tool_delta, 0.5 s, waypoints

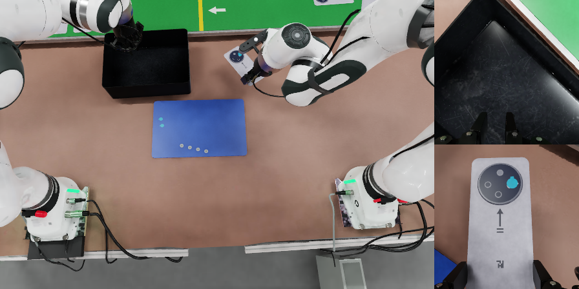R 135 936 568, -18 95 27, 81 -1 59, 74. L -307 906 658, -4 100 1, 68 2 73, 23. Camera 1029, 0 95 31, 100 0 0

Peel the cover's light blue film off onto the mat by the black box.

R461439497517502457487 L429494491500501476499
